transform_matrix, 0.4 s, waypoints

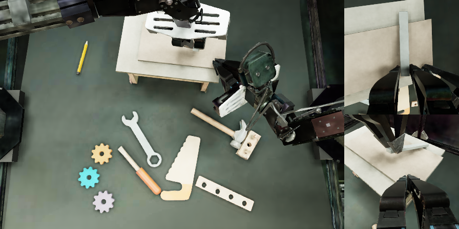R 116 -115 155, 77 53 -35, 57 -82 1, 0. L 149 -68 179, 8 -29 -95, -25 -93 26, 14. Camera -113 -10 711, 20 -1 -98, -1 -100 1
right matrix: 0.280 0.575 0.769 0.116 0.212 -0.818 0.534 -0.115 0.936 0.014 -0.351 0.155; gripper: 0.000
left matrix: 0.965 -0.251 0.082 0.149 -0.217 -0.931 -0.293 -0.068 0.150 0.265 -0.953 0.179; gripper: 0.014

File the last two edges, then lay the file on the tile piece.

right matrix: 0.287 0.582 0.761 0.114 0.228 -0.813 0.535 -0.115 0.930 0.020 -0.366 0.151
left matrix: 0.985 -0.130 0.117 0.148 -0.111 -0.982 -0.152 -0.010 0.134 0.137 -0.981 0.179; gripper: 0.000
